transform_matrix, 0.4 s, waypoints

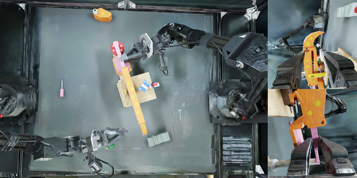R 152 12 167, -55 84 3, 14 6 99, 13. L -105 2 171, 19 -98 -4, -3 4 -100, 39. Camera 10 10 846, 5 -6 -100, 1 -100 6
right matrix: -0.824 0.137 -0.549 0.152 -0.546 0.060 0.835 0.012 0.148 0.989 0.025 0.167; gripper: 0.013
left matrix: -0.981 -0.027 0.194 -0.105 -0.195 0.037 -0.980 0.002 0.019 -0.999 -0.042 0.171; gripper: 0.039

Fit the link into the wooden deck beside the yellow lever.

right matrix: -0.825 0.137 -0.549 0.152 -0.546 0.060 0.835 0.012 0.148 0.989 0.025 0.167; gripper: 0.000
left matrix: -0.846 -0.462 0.267 -0.127 -0.300 -0.001 -0.954 0.029 0.441 -0.887 -0.137 0.139; gripper: 0.038
